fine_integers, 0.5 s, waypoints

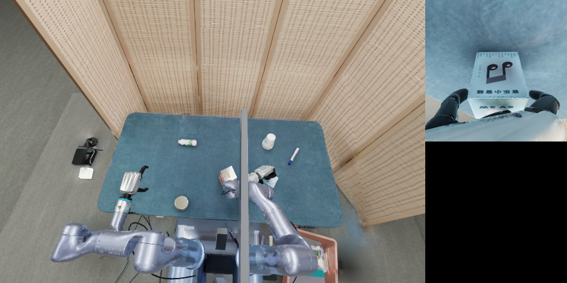R 403 -266 66, -23 -44 -87, 88 -48 1, 89, tips -2 79 136, -9 154 141, -21 78 98, -34 85 78, -49 82 68. L 310 384 206, 48 -36 -80, 86 3 51, 96, tips -11 70 140, -2 153 141, 12 80 93, 28 85 80, 45 83 72. Camera -24 42 1208, 50 2 -87, 7 -100 2
40339,-26585,6634,24038,14303,-6395,8948,-178,7945,13550,-904,15362,14126,-2087,7751,9836,-3380,8496,7798,-4944,8197,6838,31034,38352,20595,18271,17044,1472,9597,-1106,7012,14025,-154,15339,14061,1208,8019,9293,2786,8544,7990,4457,8293,7157

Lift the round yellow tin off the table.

40730,-25894,8026,24038,14303,-6395,9639,-173,8003,13507,-913,15288,14143,-2087,7751,9836,-3380,8496,7798,-4944,8198,6838,30157,36105,18901,19239,17281,1304,9600,-1106,7012,14025,-154,15341,14060,1208,8019,9293,2786,8544,7990,4456,8293,7157
